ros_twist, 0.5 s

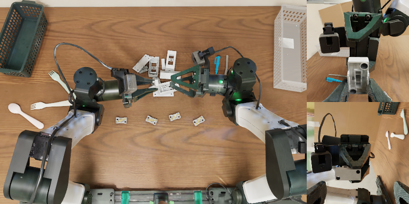R 323 -34 226, 8 100 -2, 17 -4 -99, 72. L 310 26 227, 12 -99 0, -98 -12 -14, 20. Camera 26 34 899, 33 -1 -94, -1 -100 1

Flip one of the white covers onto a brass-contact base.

right_twist: {linear: {x: -0.003, y: 0.006, z: -0.001}, angular: {x: 0.01, y: 0.05, z: 0.02}}
right_gripper: {position: 0.072}
left_twist: {linear: {x: -0.008, y: -0.005, z: 0.009}, angular: {x: -0.03, y: -0.03, z: -0.07}}
left_gripper: {position: 0.014}
